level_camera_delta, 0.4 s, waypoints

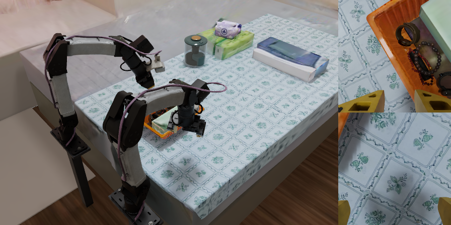R 63 805 857, 6 96 27, 97 1 -26, 79. L -84 774 1139, 44 87 21, 26 10 -96, 26. Camera 943, 0 64 77, 100 0 0

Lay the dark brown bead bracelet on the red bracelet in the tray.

R500500500500500500501 L468484507476469495525
